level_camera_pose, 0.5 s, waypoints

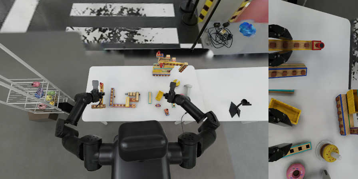R 326 1269 441, 12 90 41, 98 -4 -22, 50. L -330 1232 446, -3 89 45, 100 1 6, 31. Camera 1337, -1 93 37, 100 1 0
R581817360512590541598496478050 L417808362497589545600501506031

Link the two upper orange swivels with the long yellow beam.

R598821361500599515600500501050 L456806353499589545600500502000
